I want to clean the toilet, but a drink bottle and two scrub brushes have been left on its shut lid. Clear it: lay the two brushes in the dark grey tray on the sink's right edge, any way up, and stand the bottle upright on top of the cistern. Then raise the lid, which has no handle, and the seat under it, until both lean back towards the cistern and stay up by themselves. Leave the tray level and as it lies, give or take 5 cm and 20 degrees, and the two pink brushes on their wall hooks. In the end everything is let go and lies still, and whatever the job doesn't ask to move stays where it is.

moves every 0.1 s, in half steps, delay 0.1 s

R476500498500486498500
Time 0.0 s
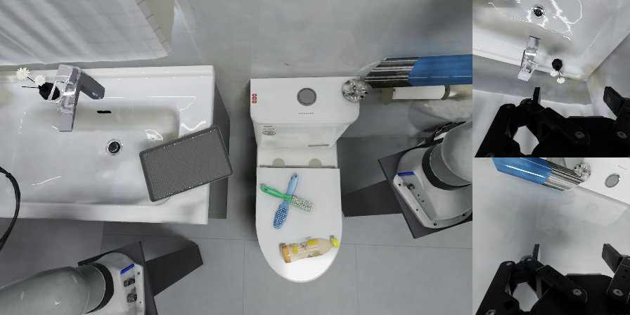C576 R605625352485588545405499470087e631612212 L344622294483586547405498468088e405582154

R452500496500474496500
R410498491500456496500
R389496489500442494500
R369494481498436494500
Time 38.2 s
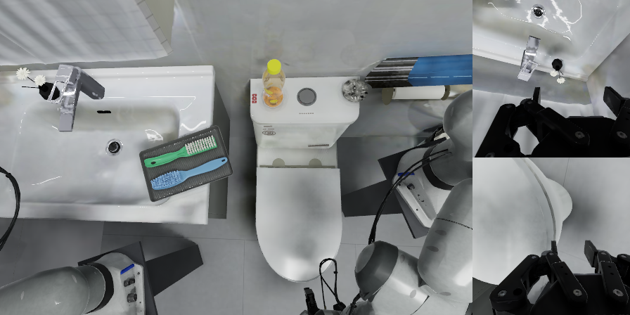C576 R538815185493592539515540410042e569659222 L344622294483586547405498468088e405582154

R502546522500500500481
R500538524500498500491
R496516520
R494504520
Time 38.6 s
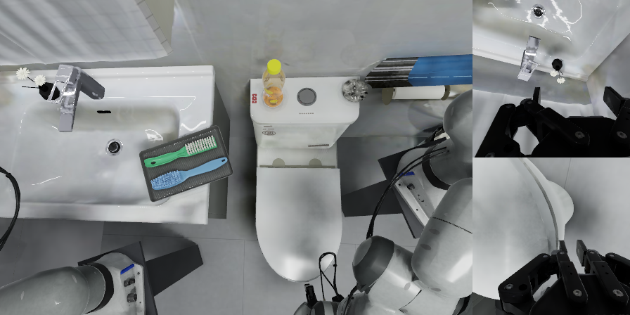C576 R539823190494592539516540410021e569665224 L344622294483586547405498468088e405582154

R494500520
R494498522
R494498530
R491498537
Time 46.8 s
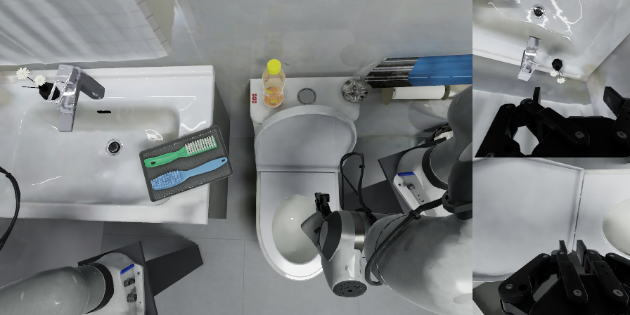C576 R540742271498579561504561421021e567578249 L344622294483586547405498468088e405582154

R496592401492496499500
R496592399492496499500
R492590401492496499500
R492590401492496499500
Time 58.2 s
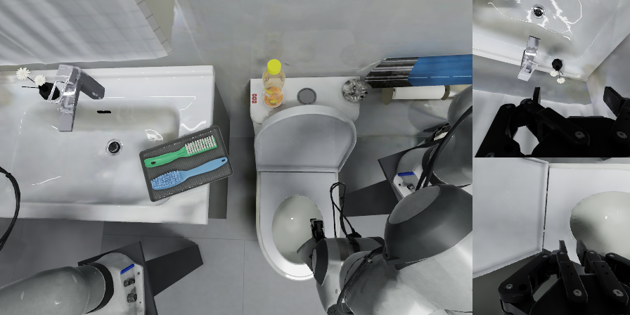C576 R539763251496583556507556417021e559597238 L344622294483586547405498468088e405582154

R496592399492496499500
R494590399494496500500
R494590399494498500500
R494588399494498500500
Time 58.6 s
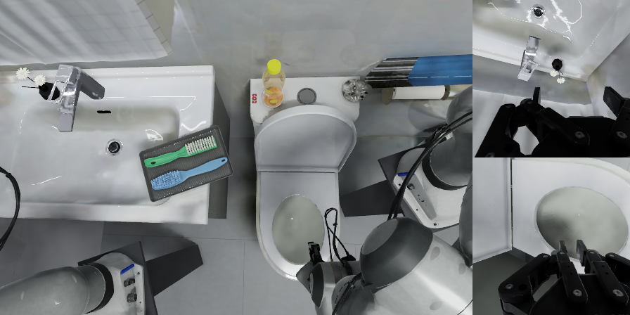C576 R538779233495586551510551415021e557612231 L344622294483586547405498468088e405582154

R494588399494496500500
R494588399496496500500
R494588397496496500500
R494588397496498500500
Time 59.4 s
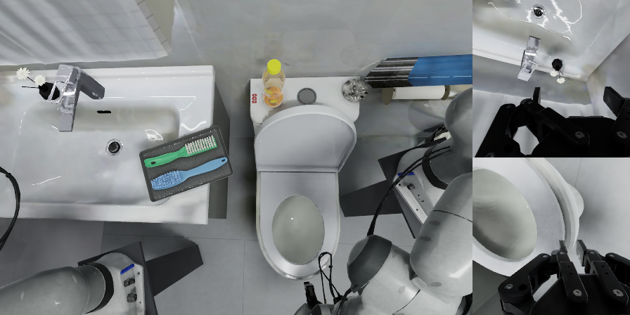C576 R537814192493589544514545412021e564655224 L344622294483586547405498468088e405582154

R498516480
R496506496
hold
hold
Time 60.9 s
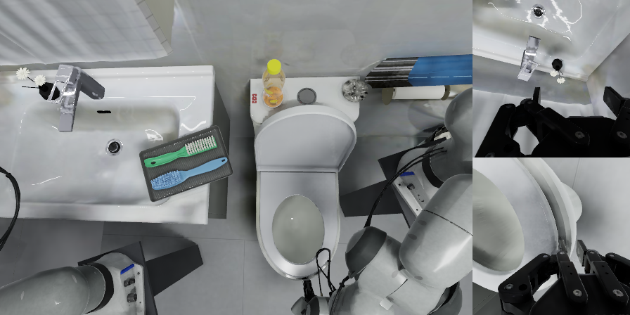C576 R537824195494590543514543411020e566667227 L344622294483586547405498468088e405582154

R493498538e499484492
R493486538506500502500
R493474538508500503500
R493450540512500503500
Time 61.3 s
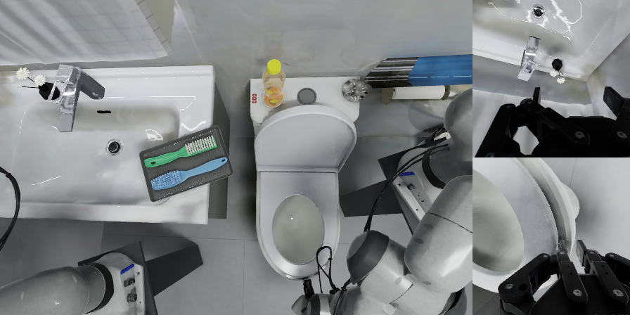C576 R537823195493591540514541410020e566663225 L344622294483586547405498468088e405582154

R493436540512500505500
R493428542513502507500
R492426544513502507500
R494430546514502505500
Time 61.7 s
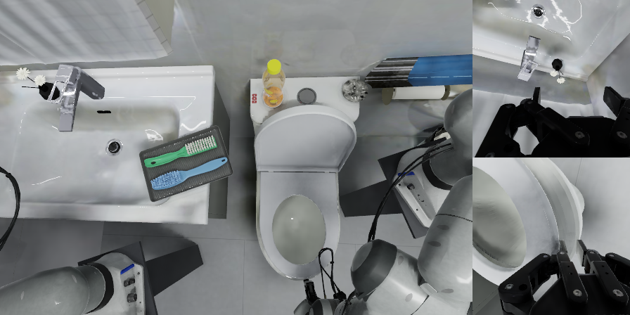C576 R537811195491590543513544411020e565650222 L344622294483586547405498468088e405582154

R494430548514502505500
R494444546514502505500
R494456544514502503500
R493480540512502503500
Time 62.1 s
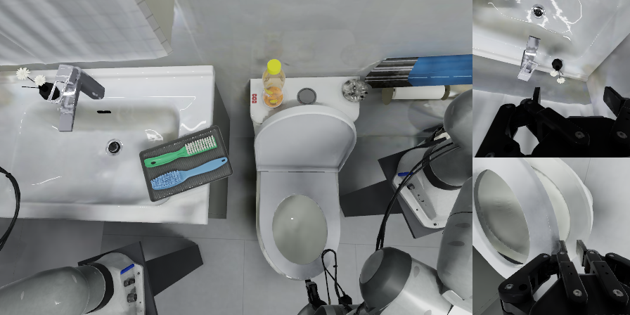C576 R537799197490588546511547413020e565638220 L344622294483586547405498468088e405582154

R493494536508502501500
R493502534506500500500
R493502534506500500500
R493502536508500501500
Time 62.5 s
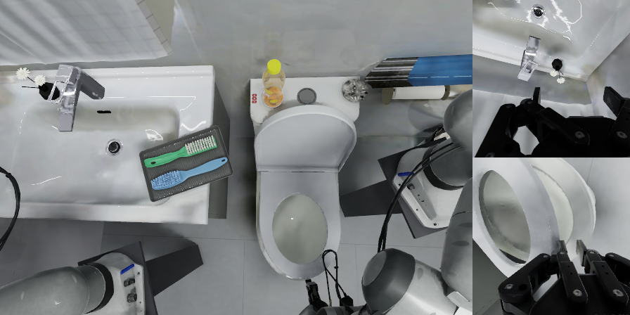C576 R537796198489587548510549413020e565636220 L344622294483586547405498468088e405582154

R493500536508500501500
R493500536508500501500
R493500536508500501500
R493486540510502503500
R494470544512502503500
R494446552516504503500
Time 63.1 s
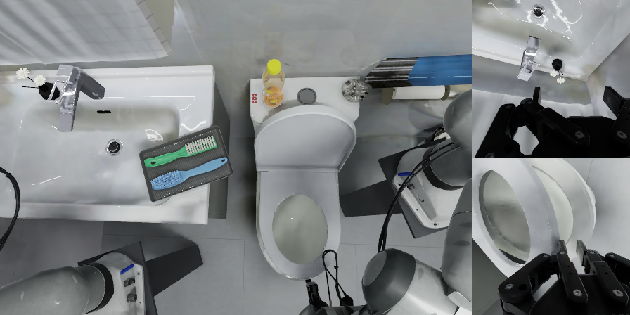C576 R537795198489587548510549413020e566635220 L344622294483586547405498468088e405582154

R493434556518504505500
R493430560520504506500
R495432562520504506500
R495434566522506504500
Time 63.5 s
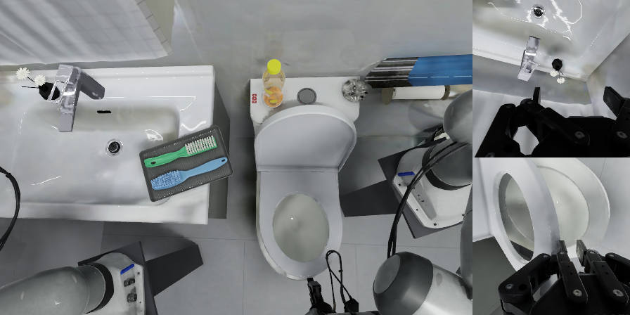C576 R537782202488583554507555417020e567624220 L344622294483586547405498468088e405582154

R495434568522506504500
R494436570524506504500
R494438570524506504500
R494440572524506502500
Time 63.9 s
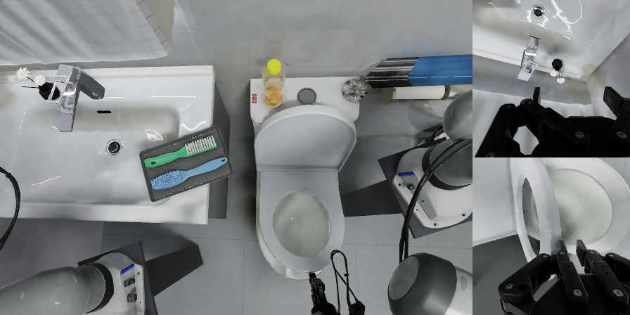C576 R537769209488576564503565424020e569615221 L344622294483586547405498468088e405582154

R494440572522506502500
R496442574520506502500
R496444574520506502500
R496448572520506502500
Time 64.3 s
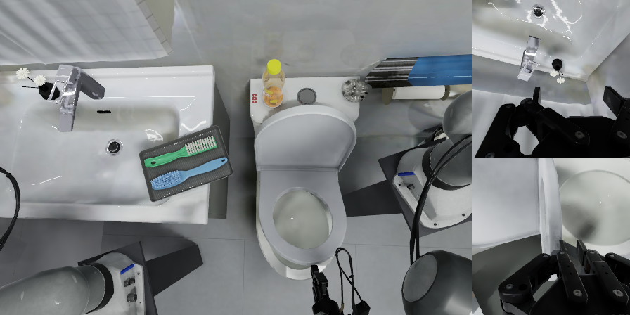C576 R537756218489567573499574432020e571607223 L344622294483586547405498468088e405582154

R496450570518506499500
R496450570516506499500
R496450572516506499500
R496454572516504499500
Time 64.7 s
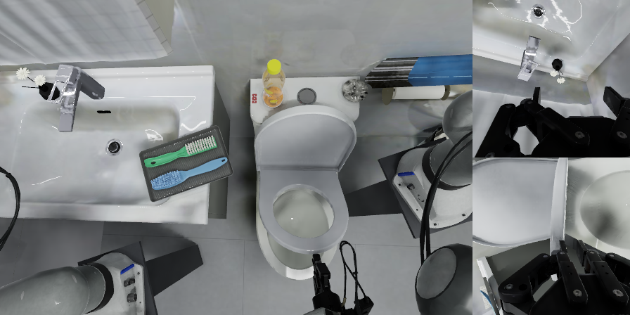C576 R537744228492559581496581441021e572600225 L344622294483586547405498468088e405582154

R497456568514504499500
R498458570512504499500
R498458570510504499500
R498462570508504499500
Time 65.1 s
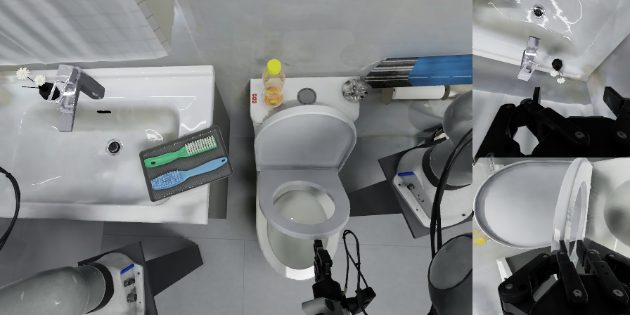C576 R537735238495552586495585448021e573595228 L344622294483586547405498468088e405582154

R499464568506502498500
R499464568506502498500
R498466570
R499468568504502498500
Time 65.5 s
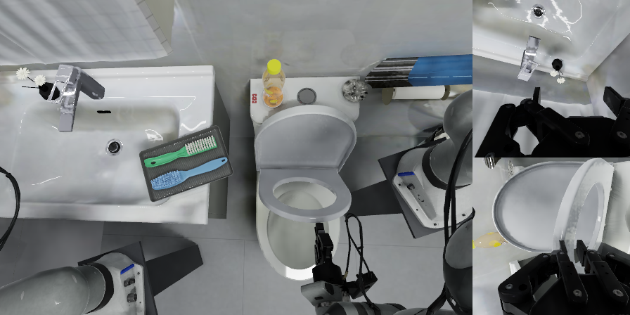C576 R538725252498546589495588454021e573587234 L344622294483586547405498468088e405582154

R500470568e495464540
R500472568500502498500e494464544
R500472568
R500474570494502498500
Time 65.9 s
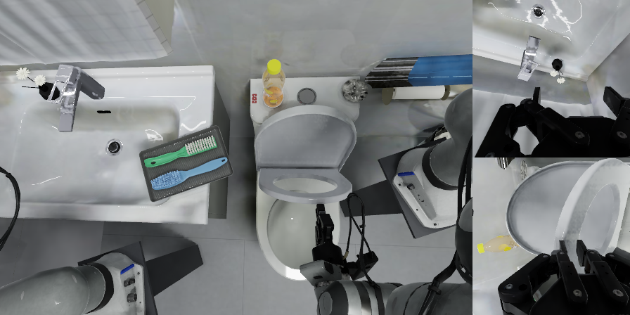C576 R538719266500545589496589455021e573579242 L344622294483586547405498468088e405582154

R500476568494500500500
R500478570492500499500
R502478570492500499500
R502482570490500499500
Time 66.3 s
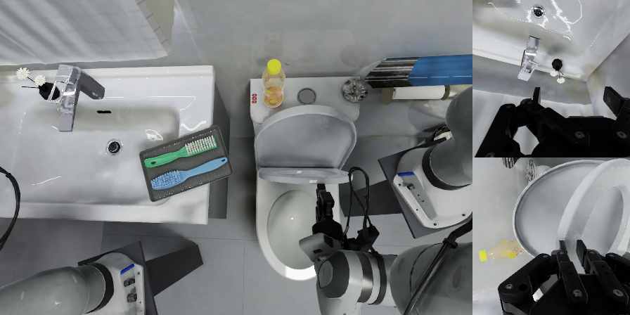C576 R539714280501549587497587451021e575571251 L344622294483586547405498468088e405582154

R500482570490500499500
R500484572488500499500
R500486570486500499500
R500490572482500499500
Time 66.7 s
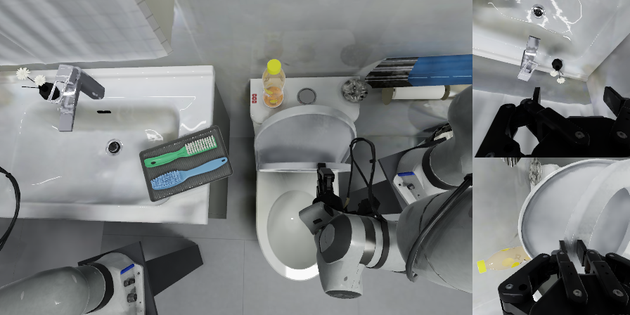C576 R539710293502556583497583444021e579564263 L344622294483586547405498468088e405582154

R502492574482500501500
R502496572482498501500
R500498572482498501500
R500500568482500501500
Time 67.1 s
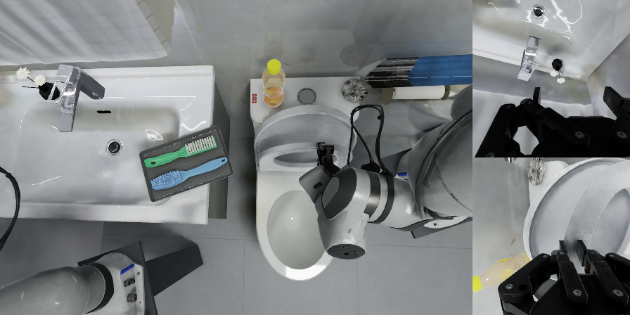C576 R540709308502566575498575434021e585559277 L344622294483586547405498468088e405582154

R501500566482500501500
R500500548488498501500
R499502534492498499500
R497502514
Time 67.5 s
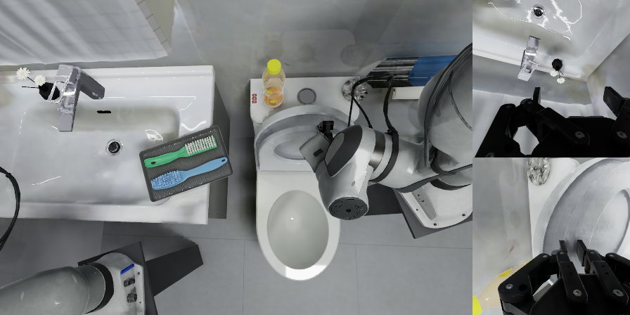C576 R540709320502573568498568427021e590556287 L344622294483586547405498468088e405582154

R498502506
hold
hold
hold
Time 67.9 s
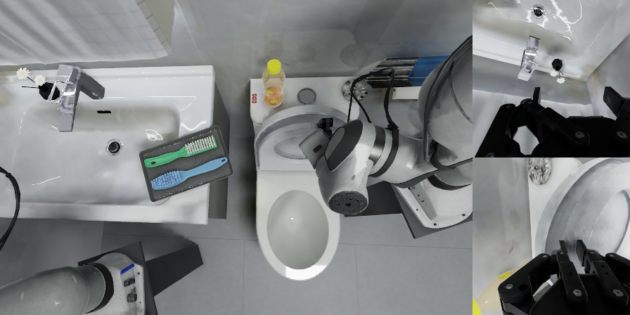C576 R540709321502574567498567426021e590556288 L344622294483586547405498468088e405582154

hold
hold
hold
hold
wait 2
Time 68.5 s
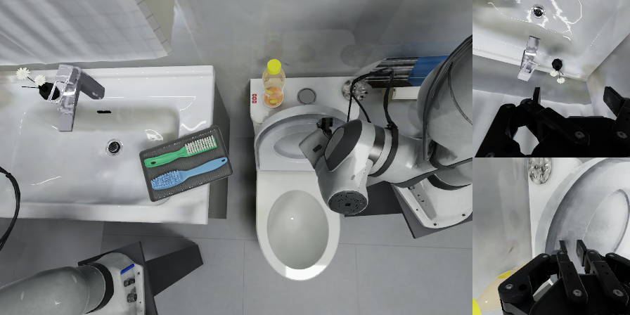C576 R540710321502574567498567426021e590556288 L344622294483586547405498468088e405582154

hold
hold
hold
hold
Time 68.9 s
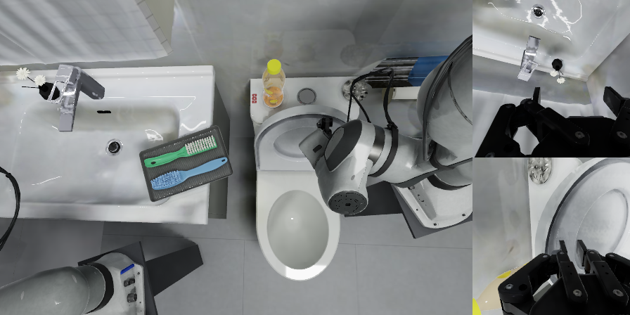C576 R540710321502574567498567426021e590556288 L344622294483586547405498468088e405582154

hold
hold
hold
R499482484500500500539
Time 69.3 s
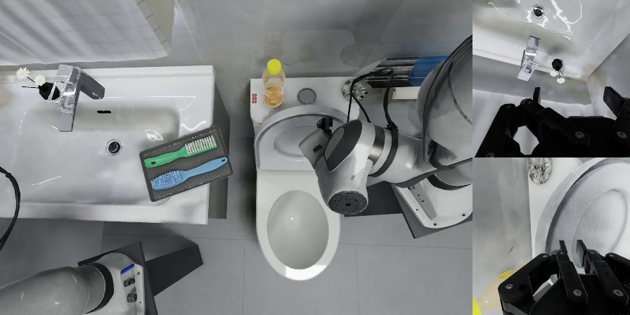C576 R540710321502574567498567426021e591556288 L344622294483586547405498468088e405582154

R498466470500500500539
R500430448500500500535
R505410436500502500526
R505398434500502498516
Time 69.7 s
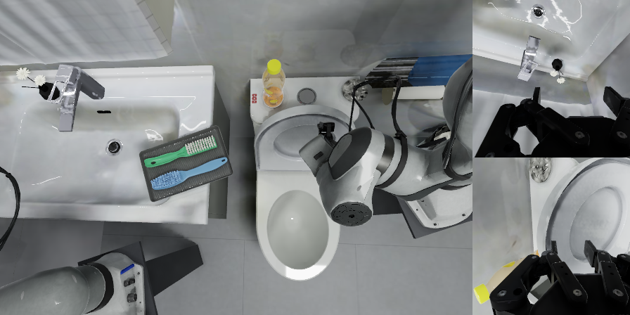C576 R539701314501574567497567426048e600555292 L344622294483586547405498468088e405582154

R507400442500500496507
R503426462
R504446476
R505480490
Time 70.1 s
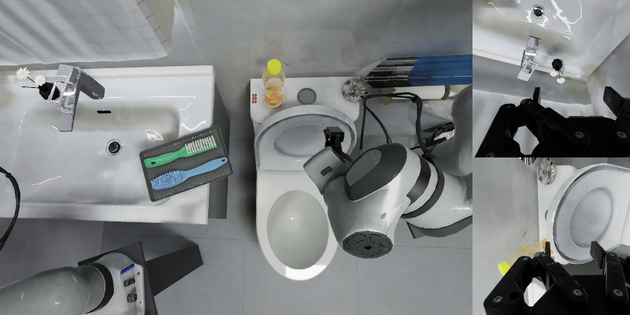C576 R539683303501574567498567426060e617555301 L344622294483586547405498468088e405582154

R504492496
R504500500
hold
hold
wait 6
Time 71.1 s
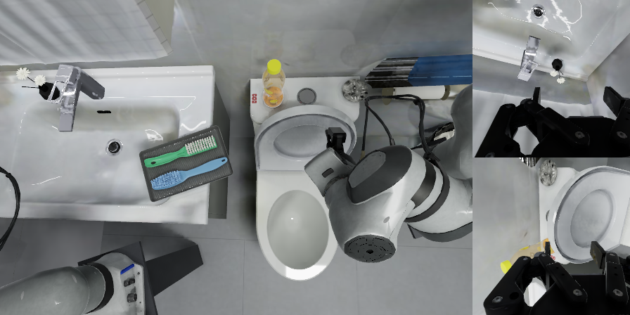C576 R539682302502574567498567426060e618555302 L344622294483586547405498468088e405582154

hold
hold
hold
hold
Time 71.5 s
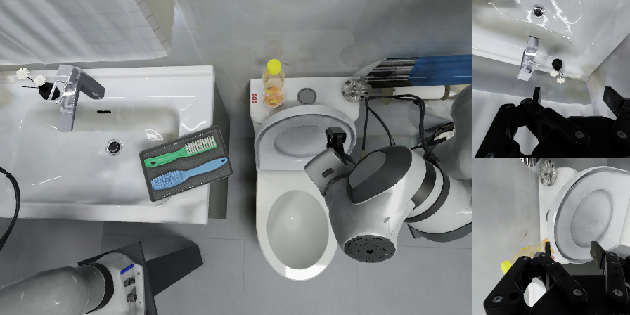C576 R539682302502574567498567426060e618555302 L344622294483586547405498468088e405582154

hold
hold
hold
hold
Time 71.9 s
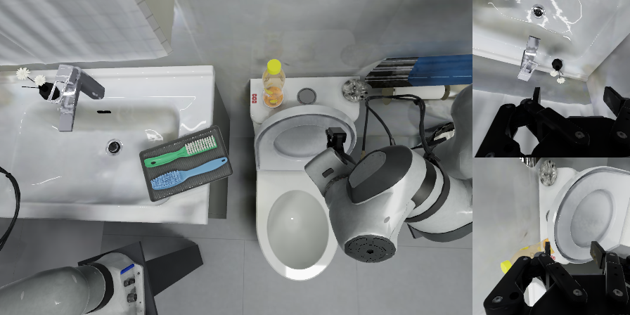C576 R539682302502574567498567426060e618555302 L344622294483586547405498468088e405582154

done
